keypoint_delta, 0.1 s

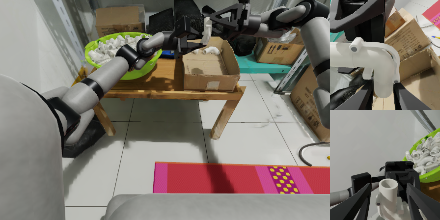R 141 167 539, -99 -6 8, 2 69 72, 46. L 124 226 537, 99 7 13, 5 71 -71, 24. Base. Camera 399, 0 72 70, 100 0 0

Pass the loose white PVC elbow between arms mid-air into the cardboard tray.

R497499499500506509500492494 L500500500499492508500507493 B500500500
